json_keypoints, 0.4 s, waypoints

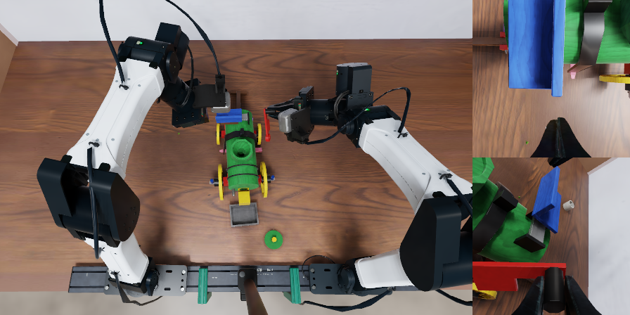R 381 -61 208, 26 87 -41, 67 14 73, 11. L 370 106 193, 1 -37 -93, -100 -5 1, 0. Camera 56 27 794, 34 0 -94, 0 -100 0
{"right": {"points": [349.4, -165.9, 257.4, 370.3, -63.3, 196.7, 391.2, -58.8, 219.5]}, "left": {"points": [368.2, 150.8, 304.6, 359.6, 105.8, 193.3, 379.6, 106.8, 193.1]}}

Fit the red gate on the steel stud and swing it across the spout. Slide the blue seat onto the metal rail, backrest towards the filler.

{"right": {"points": [349.3, -165.9, 257.4, 374.0, -62.5, 200.8, 387.4, -59.6, 215.4]}, "left": {"points": [382.8, 142.9, 291.3, 373.7, 98.0, 179.9, 393.6, 98.9, 179.7]}}
